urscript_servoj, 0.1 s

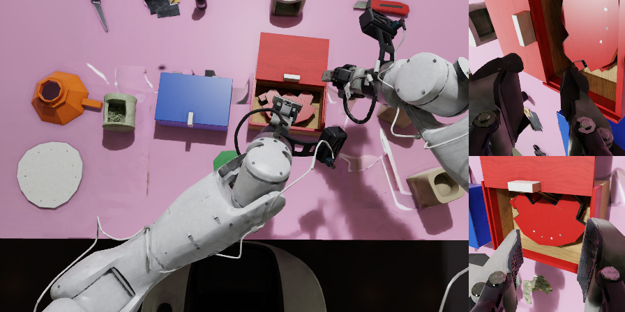R joints -30 -43 30 -82 10 30 50, 530 -193 137, 36 43 -83, -11 -86 -49, 43. L joints 59 -94 -36 -83 133 -40 -49, 473 -96 115, 70 -25 -67, -64 22 -74, 24. Camera 229 3 925, 17 0 -98, 2 -100 0
servoj([-0.5315, -0.7574, 0.5281, -1.4397, 0.1728, 0.5278, 0.8659]) # right
rq_move(164) # right
servoj([1.0226, -1.6448, -0.6294, -1.4459, 2.3204, -0.7003, -0.8553]) # left
rq_move(203) # left

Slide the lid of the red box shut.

servoj([-0.5070, -0.7940, 0.4891, -1.4597, 0.1139, 0.5881, 0.8438]) # right
rq_move(153) # right
servoj([1.0560, -1.5857, -0.6388, -1.5552, 2.2591, -0.7209, -0.8893]) # left
rq_move(191) # left
